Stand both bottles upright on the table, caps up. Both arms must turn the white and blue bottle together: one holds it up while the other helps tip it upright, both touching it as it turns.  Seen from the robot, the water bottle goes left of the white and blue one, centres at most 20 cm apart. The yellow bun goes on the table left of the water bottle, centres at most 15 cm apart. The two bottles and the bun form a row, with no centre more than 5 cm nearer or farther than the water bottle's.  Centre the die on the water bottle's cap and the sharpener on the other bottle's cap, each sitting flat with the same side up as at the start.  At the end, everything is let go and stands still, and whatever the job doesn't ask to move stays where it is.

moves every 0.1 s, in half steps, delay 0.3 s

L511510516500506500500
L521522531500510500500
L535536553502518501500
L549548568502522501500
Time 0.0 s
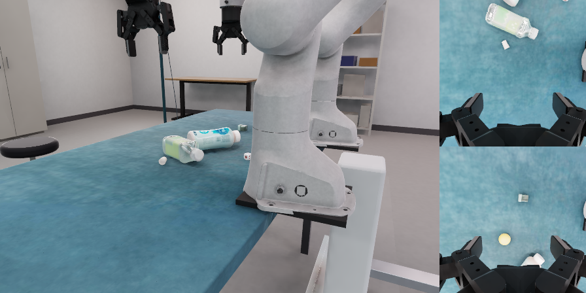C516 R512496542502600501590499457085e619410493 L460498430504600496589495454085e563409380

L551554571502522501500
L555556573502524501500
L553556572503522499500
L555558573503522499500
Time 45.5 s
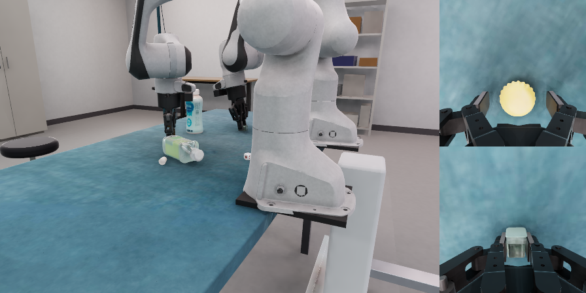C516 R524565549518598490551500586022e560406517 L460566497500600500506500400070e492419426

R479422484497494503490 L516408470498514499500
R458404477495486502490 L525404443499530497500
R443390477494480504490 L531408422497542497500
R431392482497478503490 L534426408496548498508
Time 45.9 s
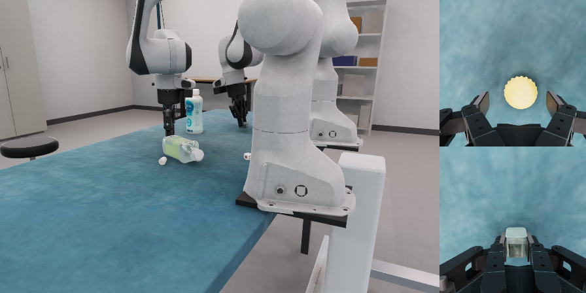C516 R524561550520598493548497588022e567405519 L459562498499600501505501400070e495416424

R427400487499478502490 L535442406496548498508
R438422492501482498490 L534460419496540498508
R441430491503480497490 L534466423496540498500
R439434490502476495490 L536468424499540497500
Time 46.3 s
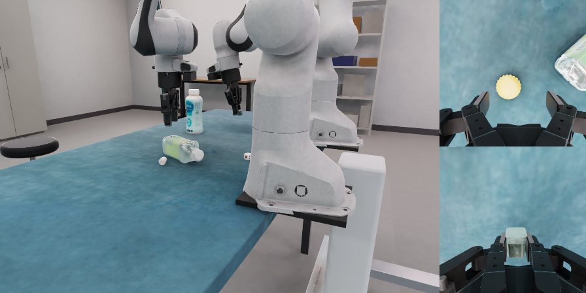C516 R518549547519598492539501592022e583403522 L462550492499600501489501401070e505409417

R441440489502476495490 L533470431499538497500
R435436489502474495490 L532468429498538499500
R431432487500474496490 L533466427498540499500
R438436486500476496490 L532468433498536499500
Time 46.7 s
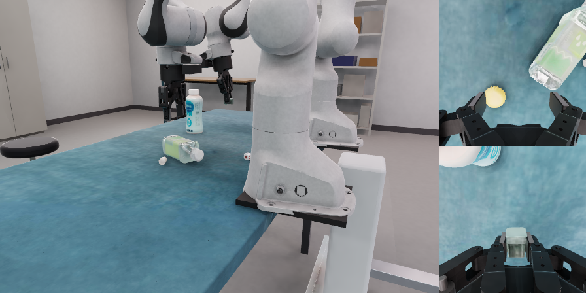C516 R508537545518598494530501595022e588403523 L466544481500600501467501406078e520404412

R436434482498476495490 L534466430498538499500
R431434478498474495490 L536466429501540498500
R435442478495478496490 L533470436501538498500
R436452476495480496490 L534478434501538498500
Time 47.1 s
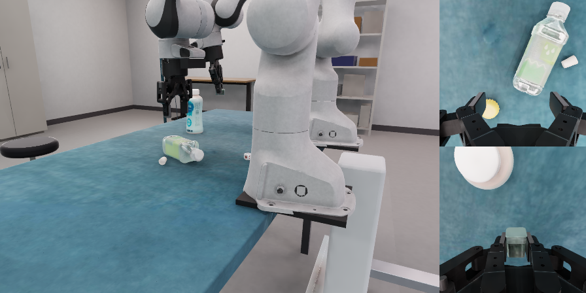C516 R500527545519598498519499598022e587403522 L469540472499600500450500413078e532403407

R443466477496482494490 L535486437501536498500
R447478476496484494490 L535494441502534496500
R453488477497488492490 L532496453502528496500
R464502477495490491490 L526506466502520496500
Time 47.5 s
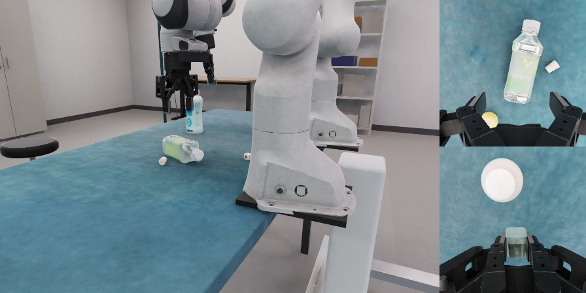C516 R492518544518598501509498600022e586403522 L472536463499600499435498424078e542403401

R472512479495494491490 L521514478502514496500
R478518481495494491490 L516520488502510495500
R480520482494496493490 L512522492504510495500
R478520481496496494490 L509524495504508495500
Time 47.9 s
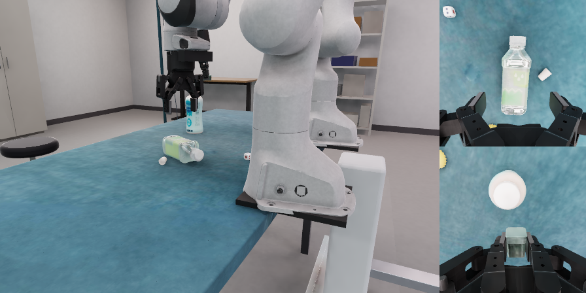C516 R488515543517598502504498600022e584403521 L475536457498600499427498432078e548403397

R476518480495496496490 L510526498504508495500
R476518480495496496490 L509528500504508495500
R474516480495496498490 L510526502502506495500e465494504
R476514480495498498490 L509522504503506493500e467494505
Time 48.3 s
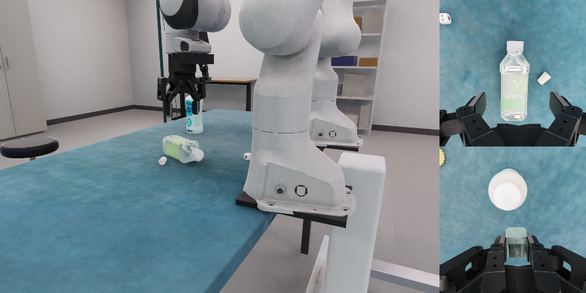C516 R488517543520598502503497600022e582403520 L476537455498600498424497435078e548403396

R475512482 L507518503503504493500
R475510482 L504516502501504494500
R475510482 L502516501500504496500
R477510483 L502516501500506496500
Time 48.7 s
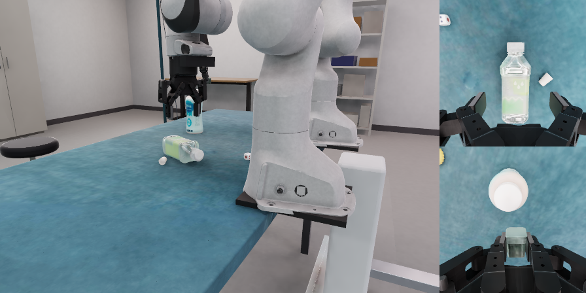C516 R488518543520598502502498600022e581403520 L476539455498600500423498436078e547403396

R480510487 L502514501500504496500
R484508491 L502510501
R492506494 L499506502
L498500504
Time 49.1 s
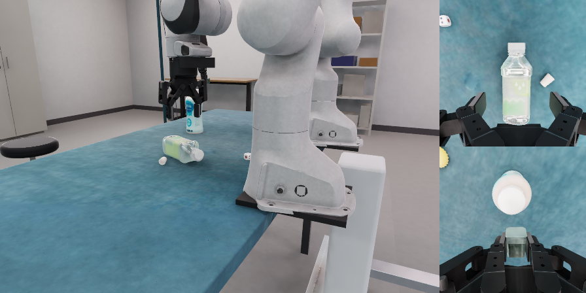C516 R486518542520598500502500600022e579403519 L477540454499600500423499436078e546403396

L498496505
R504496500 L498494505
R506494501 L498494504
R506494501
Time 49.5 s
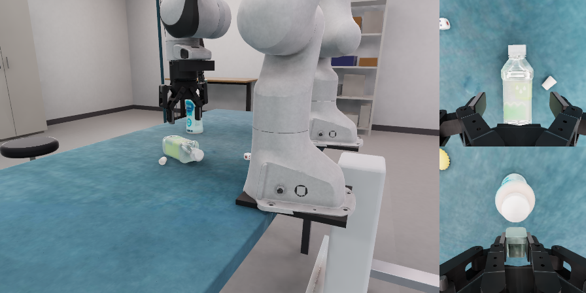C516 R484520541521598501501499600022e575403517 L477541454500600499422500437078e544403397

R506494501
R506494501
R506496501
R506496501
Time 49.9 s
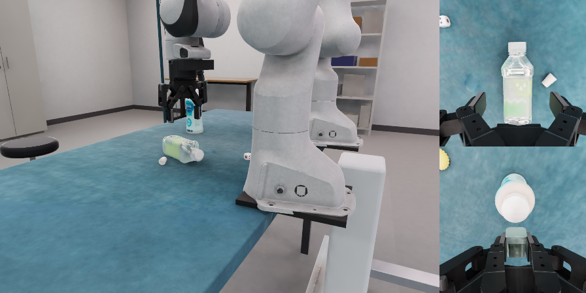C516 R484520541521598501501499600022e575403517 L477541455500600500422500437078e544403397

R507498499
R507500499
R508502497
R505504498
R504502500
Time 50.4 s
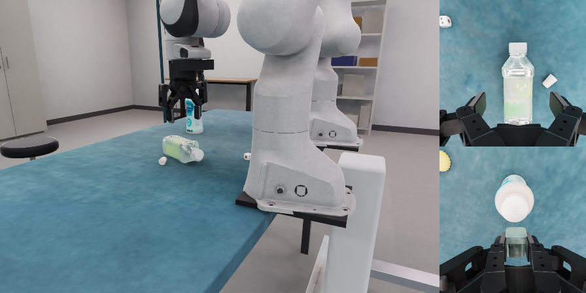C516 R484519541520598500502500600022e576403517 L477541455500600500422500437078e544403397

hold
hold
hold
hold
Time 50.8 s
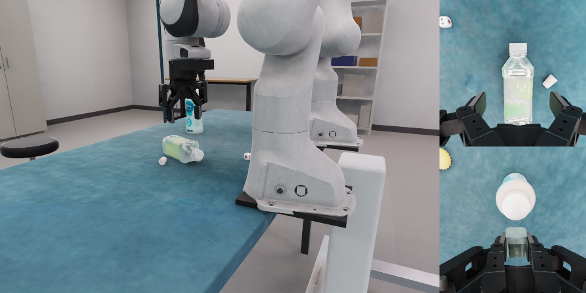C516 R485519541521598500501500600022e576403518 L477541455501600500422500437078e544403397

R488500501 L501516498
R475502502 L500534496
R462506503 L501560494
R453508503 L502578495
R448512503 L504586495
R452518505 L505582498
R456522505 L504570502
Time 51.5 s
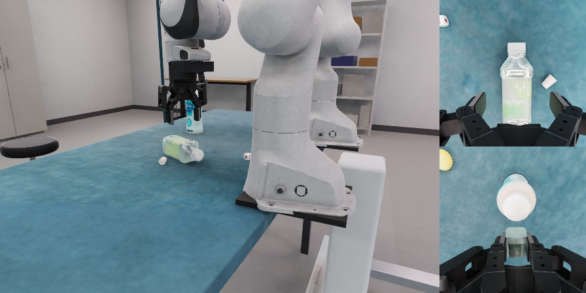C516 R484518540520598499501501600022e576403517 L476543454500600500423500437078e542402399

R460524502 L501558503
R462522501 L501548503
R465518500 L499538506
R470518500 L499532506
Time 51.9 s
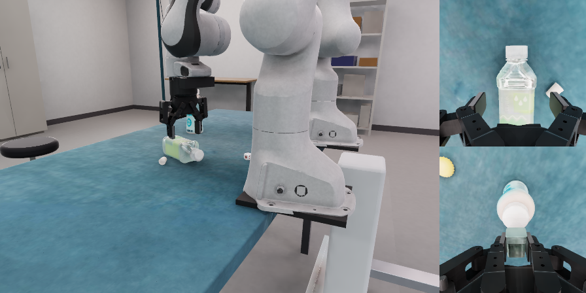C516 R480519541520598498501501600022e572403516 L477552453501600500423501437078e532402405

R472520499 L500532509
R474520499 L500532509
R474522499 L502534510
R474520499 L501530512
